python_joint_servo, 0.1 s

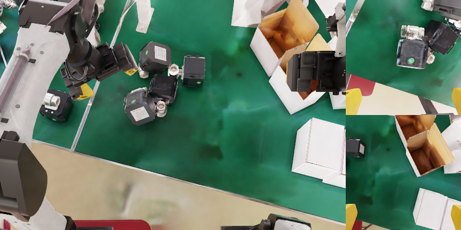R joints -13 76 98 -83 -5 -11, 277 -275 329, 50 -1 -86, 1 -100 1, 91. L joints -10 101 93 -76 16 -33, 332 127 182, 5 -27 -96, 37 -89 27, 90. Camera -11 4 864, 36 -2 -93, -1 -100 2
right.servo_j([-0.221, 1.328, 1.716, -1.443, -0.092, -0.200])
right.gripper.move(0.091)
left.servo_j([-0.177, 1.760, 1.615, -1.329, 0.273, -0.575])
left.gripper.move(0.090)

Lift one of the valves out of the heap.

left.servo_j([-0.226, 1.795, 1.497, -1.202, 0.318, -0.472])
left.gripper.move(0.091)
